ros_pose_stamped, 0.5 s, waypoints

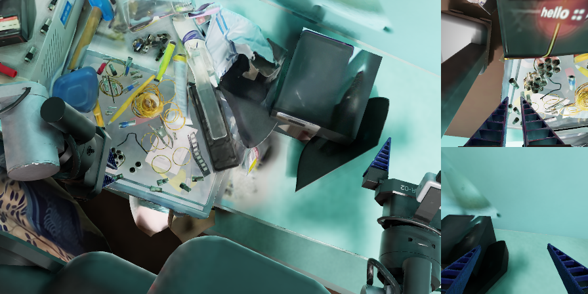R 436 -218 193, 95 15 -26, 15 -99 -1, 103. L 199 254 107, 3 -16 -99, 96 27 -1, 20. Camera 129 7 1084, 19 9 -98, 41 -91 0
right_pose: {position: {x: 0.4357, y: -0.2183, z: 0.1933}, orientation: {x: -0.793, y: -0.055, z: -0.605, w: 0.052}}
right_gripper: {position: 0.1034}
left_pose: {position: {x: 0.1987, y: 0.2544, z: 0.1070}, orientation: {x: 0.600, y: 0.796, z: -0.056, w: 0.061}}
left_gripper: {position: 0.0202}

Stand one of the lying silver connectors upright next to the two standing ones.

left_pose: {position: {x: 0.1921, y: 0.2575, z: 0.1057}, orientation: {x: 0.365, y: 0.922, z: -0.080, w: 0.101}}
left_gripper: {position: 0.0197}
